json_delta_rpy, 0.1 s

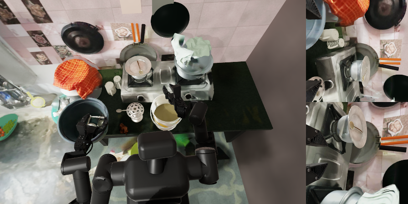R 542 -118 316, 90 24 -37, 25 -97 0, 34. L 372 334 306, 93 -25 -27, -26 -97 -1, 108. Camera -97 5 1289, 48 -1 -88, -6 -100 -2

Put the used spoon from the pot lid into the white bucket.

{"right": {"position": {"x": 3.4, "y": 4.3, "z": 0.2}, "rotation": {"roll": -0.2, "pitch": 0.0, "yaw": 0.2}, "grip": 0.29}}
